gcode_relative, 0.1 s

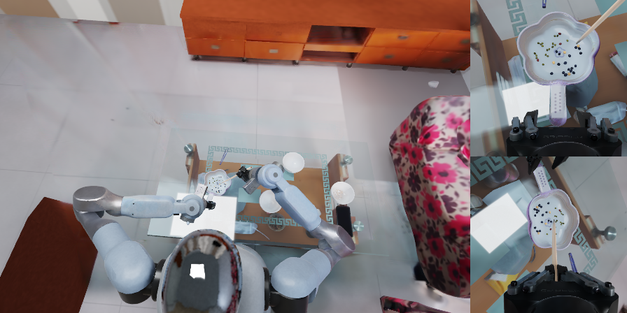R 464 -44 133, 32 43 -84, 53 66 54, 5. L 339 96 41, 31 -9 -95, -28 -96 0, 62. Camera 46 -43 1226, 43 1 -90, 8 -100 2

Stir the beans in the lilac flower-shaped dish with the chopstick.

T1 G91 G1 X2.3 Y-12.0 Z-5.5 A2.0 B4.4 C-1.4 S0.0
T2 G91 G1 X-4.1 Y1.7 Z18.6 A0.2 B-0.2 C-0.1 S81.6
